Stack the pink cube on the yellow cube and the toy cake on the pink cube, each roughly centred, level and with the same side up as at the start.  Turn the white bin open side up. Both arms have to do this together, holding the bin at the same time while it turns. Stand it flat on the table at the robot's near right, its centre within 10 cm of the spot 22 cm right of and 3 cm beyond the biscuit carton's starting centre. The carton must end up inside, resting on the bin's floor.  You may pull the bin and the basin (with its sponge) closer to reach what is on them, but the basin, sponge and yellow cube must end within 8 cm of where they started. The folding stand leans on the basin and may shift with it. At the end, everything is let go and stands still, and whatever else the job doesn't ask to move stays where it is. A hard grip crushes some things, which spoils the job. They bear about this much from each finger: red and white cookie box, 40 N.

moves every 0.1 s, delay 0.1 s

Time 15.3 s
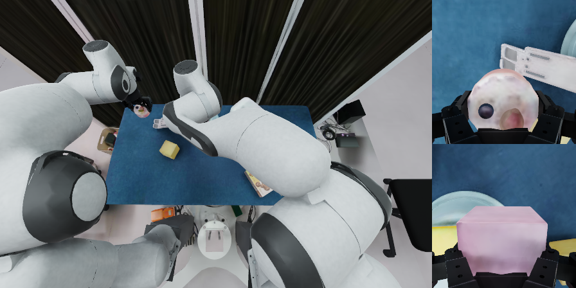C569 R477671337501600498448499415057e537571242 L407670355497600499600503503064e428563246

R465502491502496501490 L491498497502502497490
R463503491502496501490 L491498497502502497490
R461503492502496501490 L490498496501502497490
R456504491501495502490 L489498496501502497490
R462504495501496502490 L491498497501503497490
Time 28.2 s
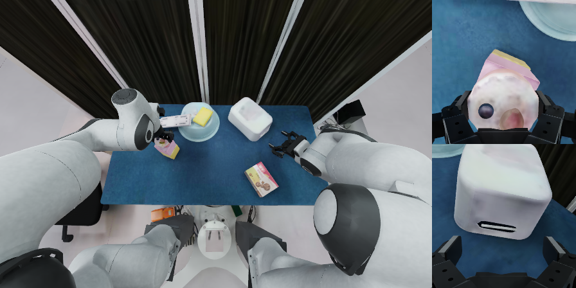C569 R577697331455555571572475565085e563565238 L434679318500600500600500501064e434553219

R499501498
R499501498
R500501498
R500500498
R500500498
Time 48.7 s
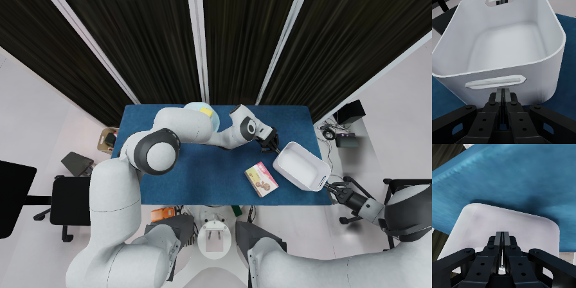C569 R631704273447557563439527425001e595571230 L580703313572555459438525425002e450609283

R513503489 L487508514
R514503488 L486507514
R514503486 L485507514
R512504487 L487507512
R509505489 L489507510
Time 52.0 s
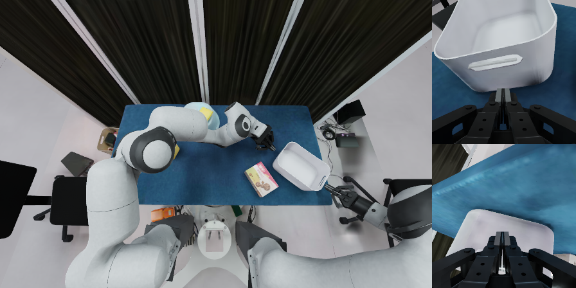C569 R636704269448557563438526426001e597572230 L575704318572557460438526426002e448609284

L503501501
L503500501
L502500502
L502500502
L502500503
L502500503
R501491499 L500492504
R502483498 L499484505
R504464497497501499499 L498465506502501502499
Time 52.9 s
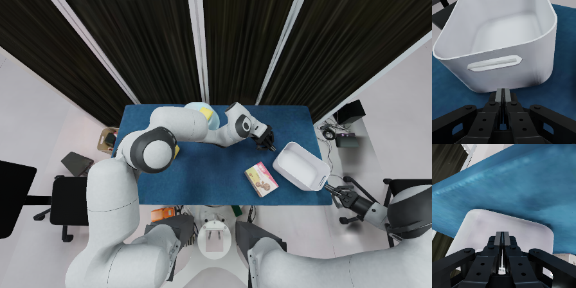C569 R636704268447557563439526425001e596570228 L575704318572557460439525425002e448607283

R504447498494502498499 L496447505503502504499
R497436500488505496499 L490436499506505510499
R488433503483507493499 L483433494509507516499
R469448502480509491499 L472448485510508518499
R452461502481510491499 L462467478510508519499
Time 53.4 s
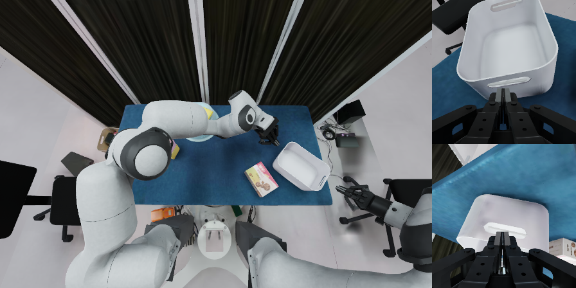C569 R639689266450568554440518422001e587562218 L574688320566564460434524429002e448598279

R452476501487509493499 L462486479507506516499
R447487498488509493499 L457498479506505516499
R447493495487510492499 L455502479506505515499
R454497495488509492499 L461502481506504513499
R452495496488510490499 L460500479506505513499
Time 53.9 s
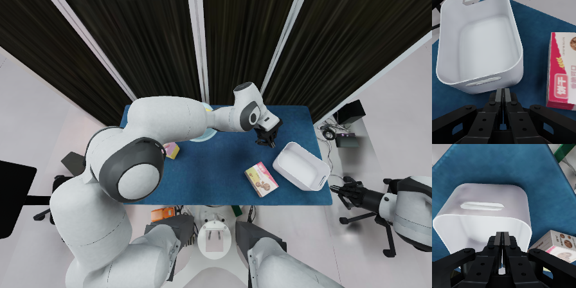C569 R623682265461584538435505424001e570554193 L563682313550578462424517437002e449583269

R452495495487511489499 L459500478506506514499
R461495494489510490499 L463500481505505512499
R459495493489510489499 L464503482505504512499
R458495491488511488499 L465506482505505512499
R466497491490510489499 L470506484504504510499
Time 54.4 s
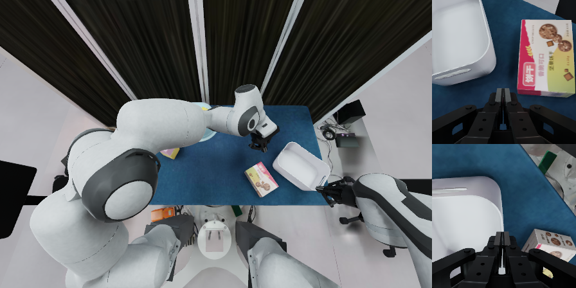C569 R608681264472593524430497428001e559554180 L554683308537586464419511442002e448577263

R463497491489510488499 L473508485504504510499
R461498490489511487499 L475509486504504510499
R467498491490510488499 L478507488503503509499
R463499490490510488499 L481507490503503507499
R461500488490511488499 L483508491502502506499
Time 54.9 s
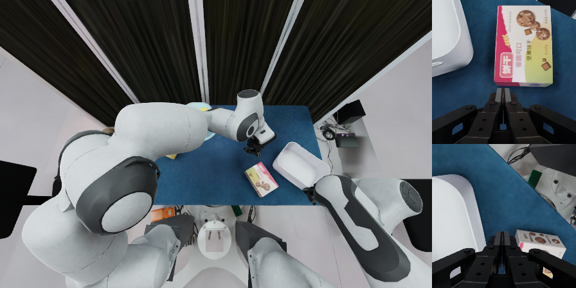C569 R593681262485598509425495435001e547556174 L548687305527590466416505446002e449574260

R462500487490510488499 L484508493502502506499
R462505487490510487499 L486508493502502505499
R465508488491509487499 L487506493502502505499
R468510489492508488499 L489505494502502504499
R474509491494507491499 L490504494501501504499
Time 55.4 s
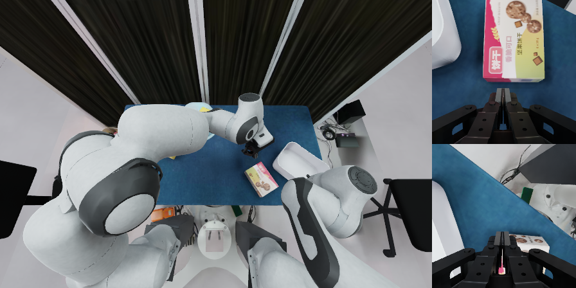C569 R580682259498600496419496442001e539558170 L545690304523591466415502448002e450574260

R480510493495506492499 L491502495501501503499
R485511494497506494499 L491501495501501503499
R488512495497505495499 L492501495
R489512496498504496499 L492501495
R490512497498504496499 L492500495
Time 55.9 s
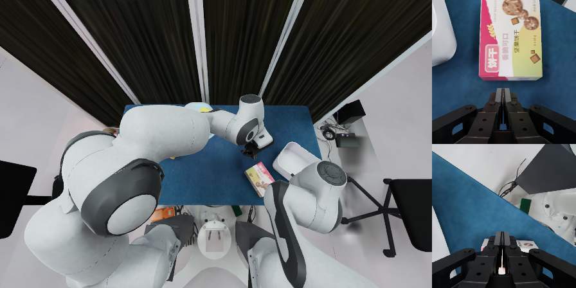C569 R574686257505599488416498446001e536559171 L545692303521592467414501449002e451574260

R490511498499504496499 L492500496
R490511499499503496499 L492500496
R491511501499503496499 L492500496
R493509502500503497499 L493500495
R495507503501502498499 L493500495
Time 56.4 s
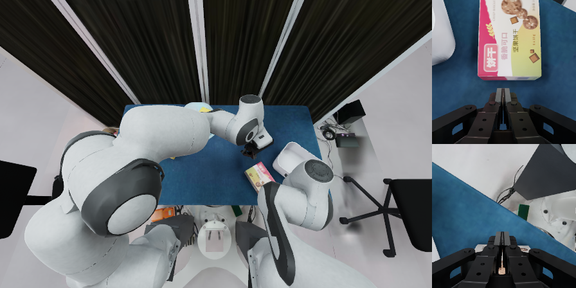C569 R571688256508598484415498447001e536558173 L544692303521592467414501449002e451574260

R497505505502502498499 L493500496
R498503506503502498499 L493500496
R498503506503502498499 L494499496
R498502506503502498499 L494499496
R498502506503501498499 L494499496
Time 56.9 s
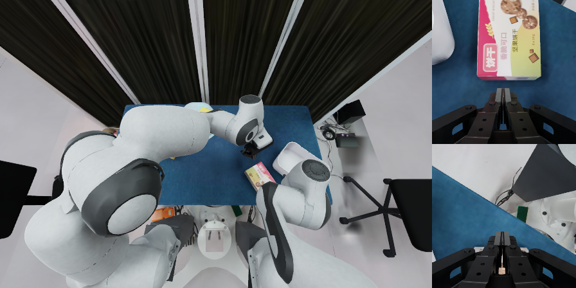C569 R570689255508598483415498448001e537558174 L544692303521592466414501449002e451574260

R498502506503501498499 L494499496
R498502506503501498499 L494499496
R498502506503501498499 L494499496
R498502506503501498499 L495498497
R498503505503501499499 L496498498
R499503502 L498499499
R500503500
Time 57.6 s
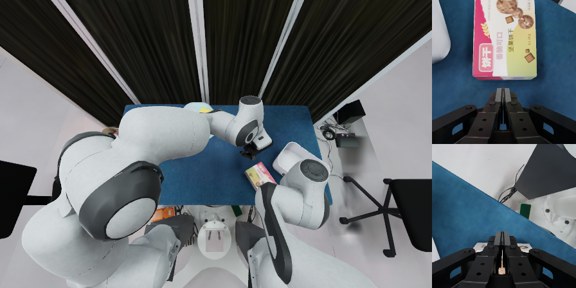C569 R570689257509598485414500448001e537558174 L543692302519592467414500449002e451573259

R500502498
R500502498
R500502498
R500502498
R501502498
R501502498
R501502498
R501502498
R500511498 L501508499
R500520498 L501517499
R499531498 L502530498
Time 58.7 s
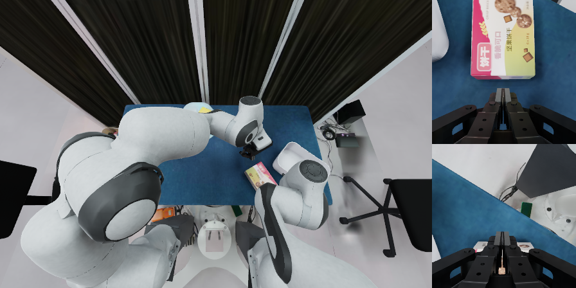C569 R570691257509599487414501449001e538557177 L542693302519593467414499449002e451573259

R498539499 L504540499
R499541500 L506544498
R499541502 L507545498
R499534502498502501499 L509538498
R498527504498502501499 L510531497
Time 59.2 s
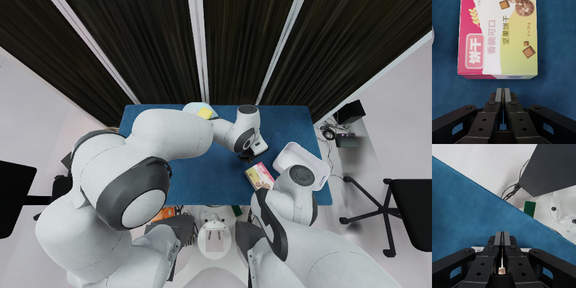C569 R569703257511599487415502448001e543554191 L542705300518593467414499449002e453577262

R497517507 L510522497
R497509511 L510515497
R497503513 L510510497
R498500513 L509507497
R499500512 L509506496
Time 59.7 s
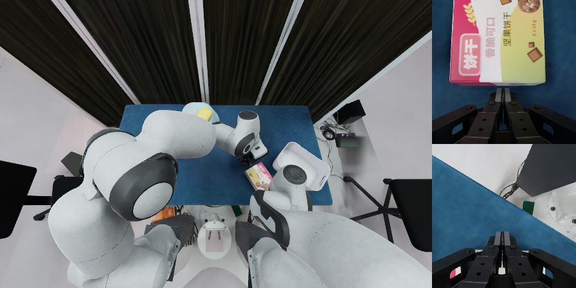C569 R567708258510598486414501449001e548553201 L543709298519592467414499449002e455580264

R500500511 L509506495
R500499511 L509505495
R500498512 L509504494
R500497512 L509502494
R499496512 L509500493
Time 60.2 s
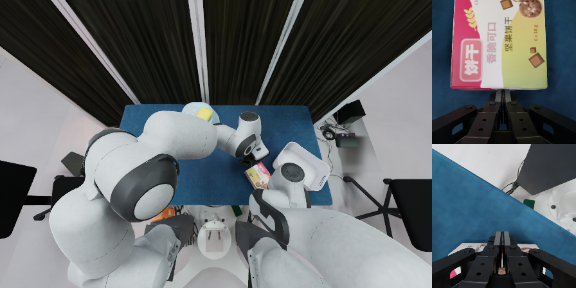C569 R566708260510598486414502449001e548553202 L544709297519592467414499449002e456579264

R499489513 L509493492
R498482514 L510486490
R498471514 L510474489
R499460513 L509465488
R500446513 L508452486
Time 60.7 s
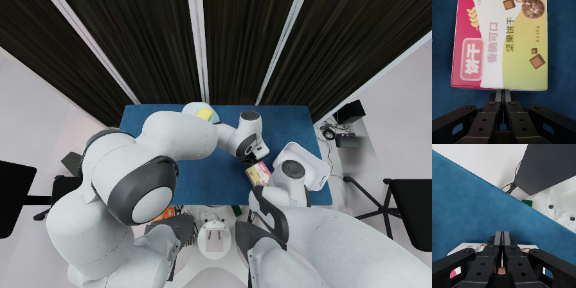C569 R566705261509598483413500451001e546554198 L545705298519593469414501449002e455577261

R500436512502498500499 L507443485
R503429513504497501499 L509437485497499500499
R506426514505496501499 L512436486497498500499
R519433517507494503499 L524443488498496500499
R529441519509492505499 L534451491498494501499
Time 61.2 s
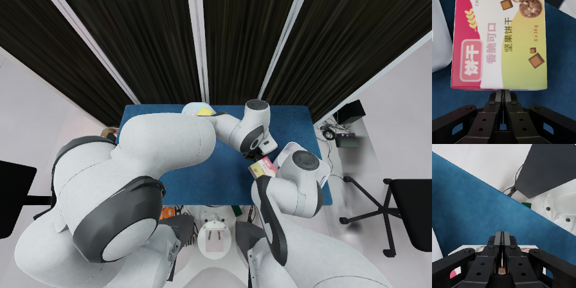C569 R569685263510598484414501449001e538556180 L547685299518594473415501448002e454569253

R537458521510491507499 L543467492498493501499
R542472522509490507499 L549482493498492501499
R537482520507491506499 L545494492498494501499
R538488523508491506499 L546501495498494502499
R539492527508491506499 L548505498498494502499
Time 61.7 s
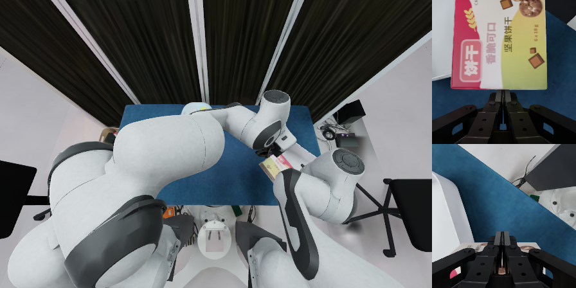C569 R583676266505600494419500442001e537557175 L558675300519596479420502440002e457568250

R535493527507491506499 L545506500498494502499
R538495528507491506499e532488529 L548507500498494502499
R541496528507490507499 L550507501498493502499
R537497527507491506499 L547507500498494501499
R539499527507491506499 L549508501498493501499
